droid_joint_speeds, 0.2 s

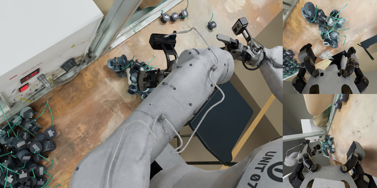R joints -121 -61 130 -83 24 -14 65, 256 -465 120, 80 46 -38, -30 -23 -93, 120. L joints 21 -102 1 -74 20 51 -74, 287 -164 140, 8 -10 -99, -57 -82 4, 104. Camera 358 199 764, -10 -43 -90, -61 -68 40

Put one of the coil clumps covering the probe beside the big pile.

[0.00, 0.00, 0.00, 0.00, 0.00, 0.00, 0.00, 0.00, 0.20, -0.09, 0.06, 0.30, 0.02, -0.17, 0.21, 0.14]
